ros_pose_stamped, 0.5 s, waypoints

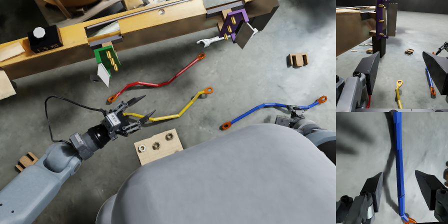R 132 -473 65, 46 -20 -86, 80 -32 50, 45. L 293 16 309, 24 -97 -7, -97 -25 6, 55. Camera 101 23 1206, 16 -6 -98, -35 -94 0
right_pose: {position: {x: 0.1315, y: -0.4732, z: 0.0653}, orientation: {x: 0.801, y: 0.539, z: 0.142, w: 0.220}}
right_gripper: {position: 0.0447}
left_pose: {position: {x: 0.2925, y: 0.0163, z: 0.3093}, orientation: {x: 0.591, y: -0.432, z: 0.524, w: 0.436}}
left_gripper: {position: 0.0548}

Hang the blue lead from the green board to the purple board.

right_pose: {position: {x: 0.1572, y: -0.4860, z: 0.0229}, orientation: {x: 0.802, y: 0.535, z: 0.141, w: 0.224}}
right_gripper: {position: 0.0343}
left_pose: {position: {x: 0.2927, y: 0.0163, z: 0.3094}, orientation: {x: 0.591, y: -0.432, z: 0.523, w: 0.436}}
left_gripper: {position: 0.0551}
